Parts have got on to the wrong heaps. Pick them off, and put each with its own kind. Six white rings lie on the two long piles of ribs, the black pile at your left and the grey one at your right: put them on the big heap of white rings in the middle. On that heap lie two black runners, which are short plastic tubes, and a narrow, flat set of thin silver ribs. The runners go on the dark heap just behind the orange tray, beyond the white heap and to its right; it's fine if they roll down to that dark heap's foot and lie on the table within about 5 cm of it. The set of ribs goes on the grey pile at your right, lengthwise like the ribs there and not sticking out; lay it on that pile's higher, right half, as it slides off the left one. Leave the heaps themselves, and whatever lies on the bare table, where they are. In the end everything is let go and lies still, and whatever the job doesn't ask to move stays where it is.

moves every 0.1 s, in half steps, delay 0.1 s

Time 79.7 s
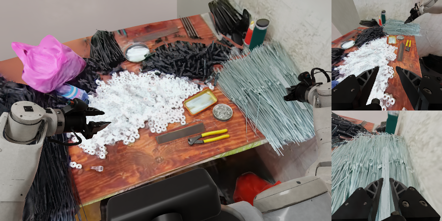C556 R624704410491568573594481529023e597650292 L442675361564564542555500417045e402648256

R500500500500500500519
hold
hold
hold
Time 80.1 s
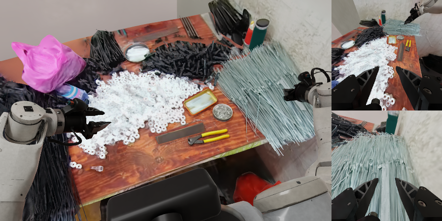C556 R624704410491568573594481529046e598650292 L442675361564564542555500417045e402648256

hold
R497478498
R492456498
R479432480502498504500
R469418467502498508500
R455424440503498514500
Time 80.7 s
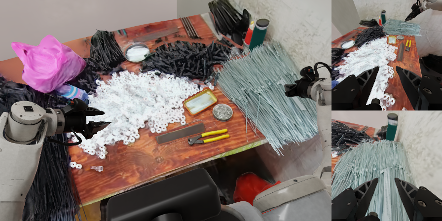C556 R620693407490567573594483528046e599651287 L442675361564564542555500417045e402648256

R440430421503498518500
R440450410501498517500
R443454413505498515500
R456472426502498513500
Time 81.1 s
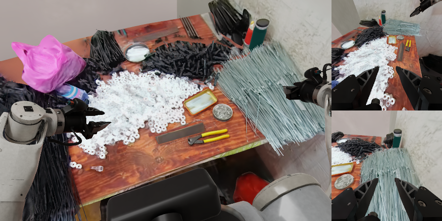C556 R610681394482564575596493529046e599654273 L442675361564564542555500417045e402648256

R465478443501498510500
R481490470
R493498489
hold
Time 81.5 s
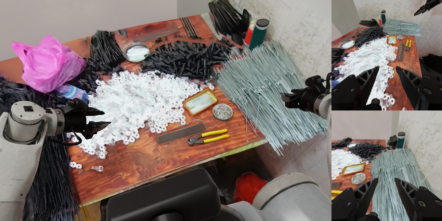C556 R603676383477561576596500529046e596658263 L442675361564564542555500417045e402648256

hold
R498504499
R498504499
hold
